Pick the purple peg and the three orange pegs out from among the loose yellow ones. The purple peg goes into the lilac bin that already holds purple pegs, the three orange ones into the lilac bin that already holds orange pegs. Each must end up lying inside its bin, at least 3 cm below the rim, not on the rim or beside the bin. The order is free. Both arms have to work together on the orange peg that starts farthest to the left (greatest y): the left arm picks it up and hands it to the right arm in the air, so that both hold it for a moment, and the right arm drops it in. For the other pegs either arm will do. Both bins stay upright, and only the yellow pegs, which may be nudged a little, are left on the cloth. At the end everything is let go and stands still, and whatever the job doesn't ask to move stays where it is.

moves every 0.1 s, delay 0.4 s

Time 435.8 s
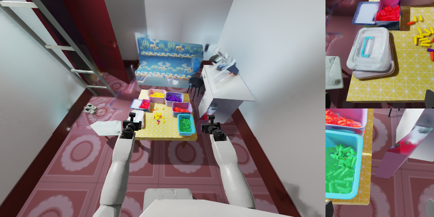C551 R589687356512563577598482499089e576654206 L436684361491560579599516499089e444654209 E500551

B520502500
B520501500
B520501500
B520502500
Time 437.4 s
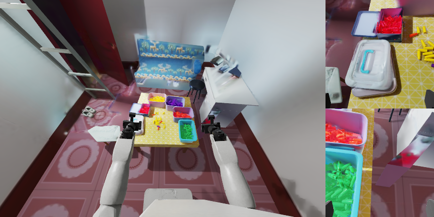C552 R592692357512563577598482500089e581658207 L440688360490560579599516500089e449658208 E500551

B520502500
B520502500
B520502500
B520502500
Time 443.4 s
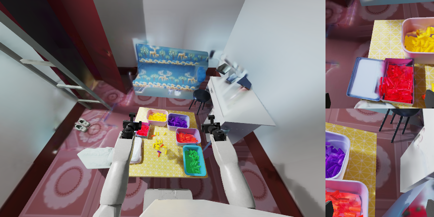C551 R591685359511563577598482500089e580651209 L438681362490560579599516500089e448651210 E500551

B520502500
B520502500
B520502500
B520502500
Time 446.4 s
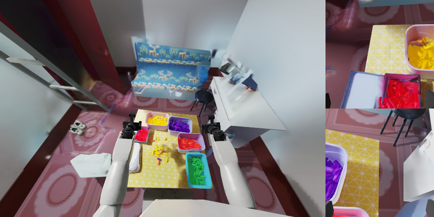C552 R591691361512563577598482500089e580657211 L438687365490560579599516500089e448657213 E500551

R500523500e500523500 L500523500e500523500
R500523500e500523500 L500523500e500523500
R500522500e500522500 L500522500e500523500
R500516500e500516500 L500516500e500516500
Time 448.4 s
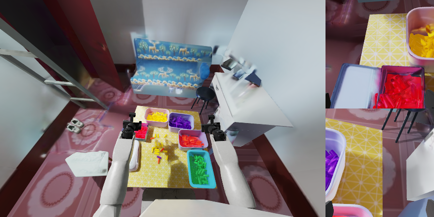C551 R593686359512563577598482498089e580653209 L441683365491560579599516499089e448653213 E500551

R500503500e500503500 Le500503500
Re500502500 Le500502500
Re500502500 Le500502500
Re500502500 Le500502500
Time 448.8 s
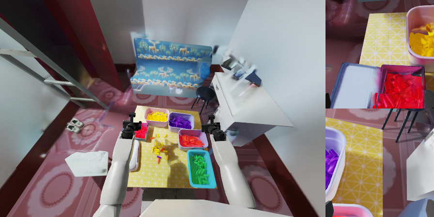C551 R595687364512563577598482499089e583653213 L442684367490560579599516500089e451653215 E500551

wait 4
R500501500500500500460 L504503502500500500460
R500501500500500500460 L508506503500500500460
R500501500500500500460 L524516507497506502460
R500501500500500500480 L537524511493513505481
L540524514489522509500
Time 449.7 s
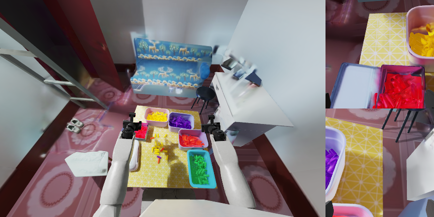C551 R595687364512563577598482499083e583653213 L442684367490560579599516500083e451653216 E500551

L528519515486526513500
L514516515486528516500
L511515516485529516500
L513516513484531516500e448473559
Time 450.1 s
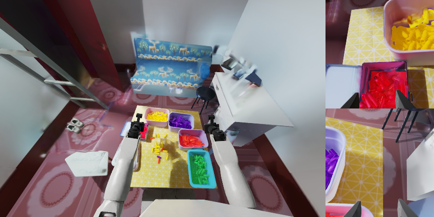C551 R595687364512563577598482499035e583653213 L456691369499565576597518486035e449653220 E500551

L514519511483532516500e457469564
L513522509483534517500e465466567
L513525508482536518500e475463571
L509531504480539519500e484462572
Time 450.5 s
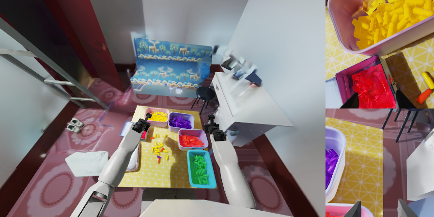C551 R595687364512563577598482499035e583653213 L467698372512579560582527449035e432647234 E500551

L507535500479541521500e496463573
L502541495477544522500e506464571
L498546490476546523500e517467569
L492550485477543523500e525474559
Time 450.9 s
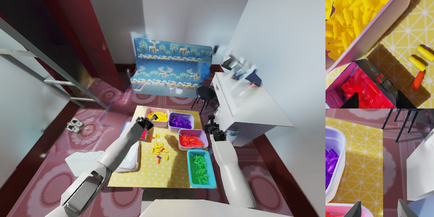C551 R595687364512563577598482499035e583653213 L474706372517590541556525421035e423639251 E500551

L489552482479540521500e532481549
L491547483486527515500e530492530
L494537489494511508500e523502511
L500524491
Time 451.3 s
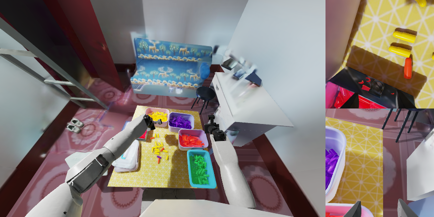C551 R595687364512563577598482499035e583653213 L478717368513598517519515403035e424632266 E500551

L499519489
L497515491
L498511494
L499507497
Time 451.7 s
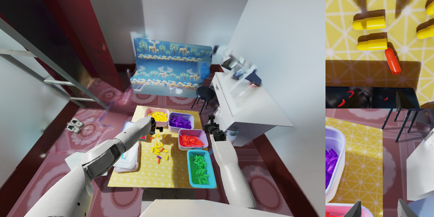C551 R595687364512563577598482499035e583653213 L477732364500600501489501401035e433629276 E500551

L500505498
L500503499
L500502499
L499502499
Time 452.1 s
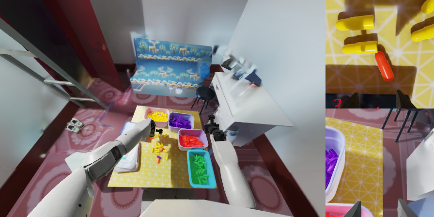C551 R595687364512563577598482499035e583653213 L475737361499600500489500401035e434631275 E500551

L499502499
L499502499
L499502499
L499502499
L500502499
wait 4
L502503500501498501494
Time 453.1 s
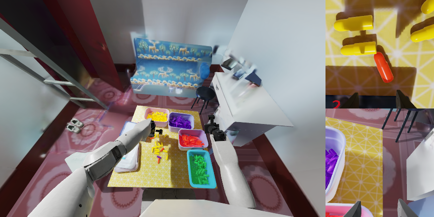C551 R595687364512563577598482499035e583653213 L475737361499600500489500401035e434631275 E500551

L504506499503496502494
L510510497506490506500
L514514494508485510500
L516518494509485510500
L515520495508487508500
L506521497504492505500
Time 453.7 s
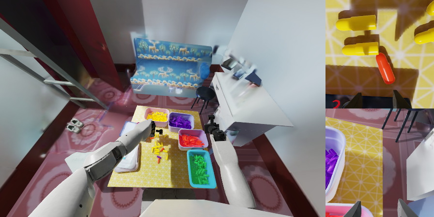C551 R595687364512563577598482499035e583653213 L475739361496600503494503400029e436632274 E500551

L500521499
L497514502
L497507502
L500503501
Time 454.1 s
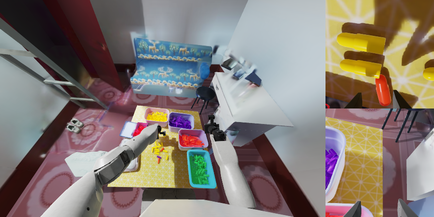C551 R595687364512563577598482499035e583653213 L480745360482597513511515402029e444636271 E500551

hold
hold
hold
L501500501500500499495
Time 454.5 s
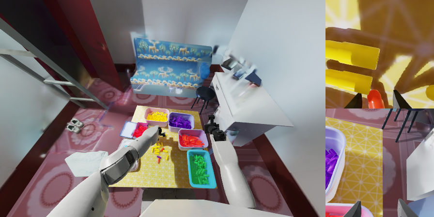C551 R595687364512563577598482499035e583653213 L478750359480597513513516402029e450637271 E500551

L501500500500500499495
L500500500500500500493
L500500501500500500493
L500501501500500500493
L499501500500500500493
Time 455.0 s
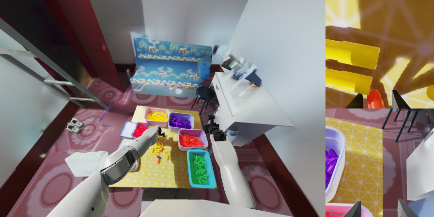C551 R595687364512563577598482499035e583653213 L478750359480597513513515402026e450637271 E500551

L499501500500500500493
L499501500500500500494
L500501500500500500495
L500501500500500500495
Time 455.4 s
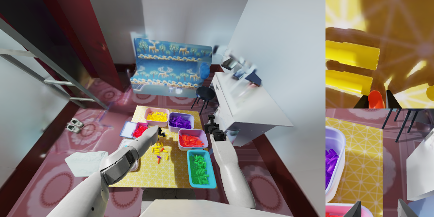C551 R595687364512563577598482499035e583653213 L478750359480597513513515402015e450637271 E500551

L500501500500500500495
R496502500500498501500 L500497500500500500506
R493502499501496501500 L501493499
R480505497502488504500 L504475498500501498500
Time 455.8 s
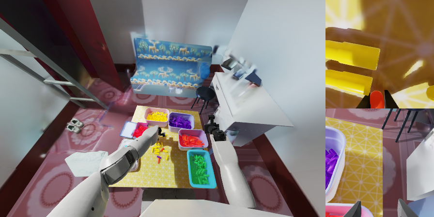C551 R595687364512563577598482499035e583653213 L478750359480597513513515402013e450637271 E500551

R471507495503481506500 L502461497500501496500
R470509493503475508500 L498454499501501487500
R474508494504473508500 L496456498502501479500
R478508495504472508500 L495461496501502475500
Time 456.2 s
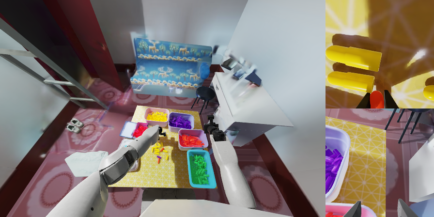C551 R592687364507562578599484504035e585653213 L481747359482598513513515402013e447636271 E500551

R479508496505472508500 L495468491500503475500
R478506497505472508500 L500473489500503474500e471503472
R479505499505472508500 L505473489500503473500e479505473
R479504499505472509500 L512475489500503473500
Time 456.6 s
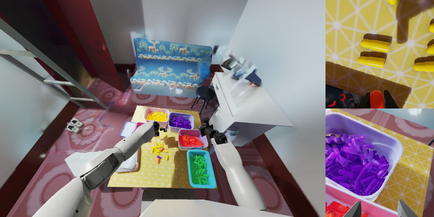C551 R577689361470556577592496538035e597651212 L484728361505599515514515402013e430635266 E500551

R480503501505473509500 L514476489500504473500
R479503501505473509500 L517478490501503473500
R476503501505472509500 L520480491501503473500
R475502503505473510500 L524483491500503473500
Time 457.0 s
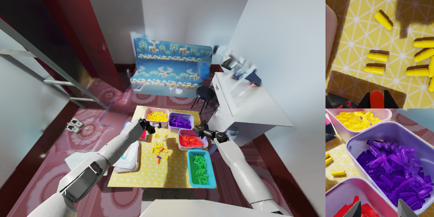C551 R565692358434545560569503573035e608647219 L484714360541590516515510402013e419635256 E500551

R474501504505475510500 L529486491500503473500
R479499506504484507500 L521494493500502484500
R476500505503485506500 L524495493500502484500
R473503499504481507500 L530491494500503478500
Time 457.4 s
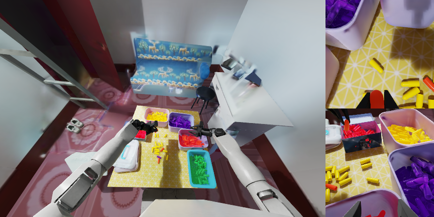C551 R555695355410533530533505594035e610644235 L491703357573567515513507401013e417637251 E500551

R471506500503484506500 L535488496500502474500
R466500504502489505500 L542490493500503476500
R472498503502494503500 L540494493500503481500
R480502500 L534496497500501485500
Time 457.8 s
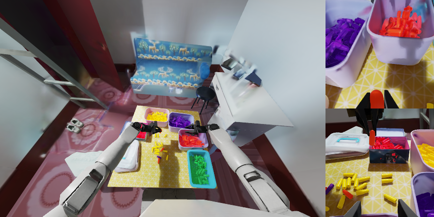C551 R547696354403522505505502600035e603643250 L500698355589543512511504401013e424640249 E500551

R488503499e501500502 L520499500500500492500
R494505499e506499502 L510500501500500496500
R498503500 L501500502
R501499504 L499500503
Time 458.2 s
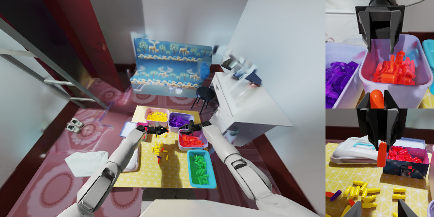C551 R535696354402517491491500600035e594641261 L515694352599514508508501400013e436644251 E500551

R502498504
R501499502
hold
R502500501
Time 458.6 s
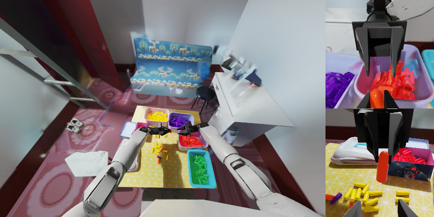C551 R532699352402517490490500600035e594640261 L519694352599509508508500400013e441645252 E500551

R502500501
hold
hold
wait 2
R496502500
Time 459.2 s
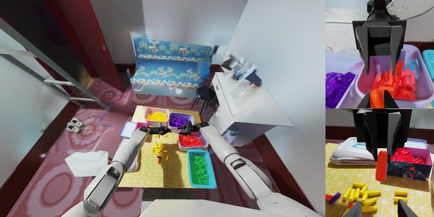C551 R533698353402517491491500600035e594640261 L519694353599509508508501400013e441645252 E500551

R492503500
R481505499
R470507499
R464507497
R464506496
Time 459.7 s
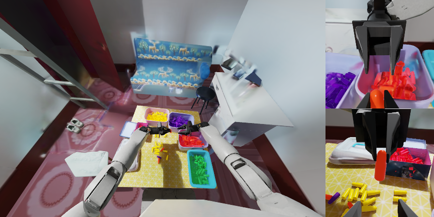C551 R533698354402517492492500600035e594640261 L519694353599509508508501400013e441645252 E500551

R474504497
R482504498
R490503499
R495502500
